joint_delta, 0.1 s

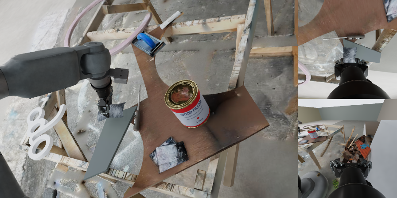R joints -124 38 109 93 42 -22 -74, 301 -564 144, 70 39 -59, 48 -88 -1, 101. L joints 96 50 -33 -93 -42 42 59, 388 532 70, -20 42 -89, -89 -45 -1, 57. Camera 207 -182 706, 30 63 -71, 47 -75 -46

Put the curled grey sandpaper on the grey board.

L501532544491412499447459
